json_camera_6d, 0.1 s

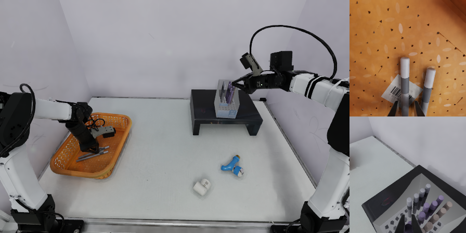R 264 -145 768, -69 -8 72, 67 -47 58, 7. L -360 154 803, 14 69 71, 50 57 -65, 19. Camera 668, 1 -75 -66
{"right": {"position": [0.264, -0.145, 0.768], "rotation": [-0.289, -0.880, -0.376, 0.666, -0.467, 0.581], "gripper": 0.007}, "left": {"position": [-0.360, 0.154, 0.803], "rotation": [0.854, -0.446, 0.267, 0.501, 0.569, -0.652], "gripper": 0.019}}

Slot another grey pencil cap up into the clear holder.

{"right": {"position": [0.264, -0.144, 0.768], "rotation": [-0.288, -0.881, -0.375, 0.667, -0.466, 0.582], "gripper": 0.000}, "left": {"position": [-0.360, 0.154, 0.803], "rotation": [0.854, -0.445, 0.268, 0.501, 0.569, -0.652], "gripper": 0.015}}
